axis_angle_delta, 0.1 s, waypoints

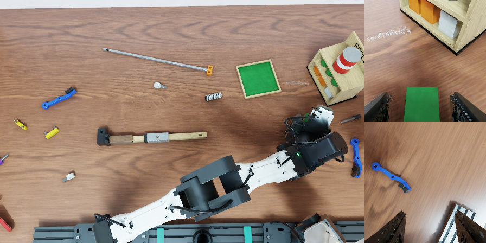R 117 -447 210, 18 -37 -91, -89 -45 0, 43. L 328 -311 40, 80 -33 -49, -38 -92 -1, 49. Camera 22 31 905, 33 3 -94, 0 -100 -4

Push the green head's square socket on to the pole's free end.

right position: 0.0 0.0 0.0; rotation: -0.77 -0.57 -0.28 0.4; gripper: 4.4
left position: -0.1 0.0 0.0; rotation: -0.19 0.77 -0.60 0.7; gripper: 0.8
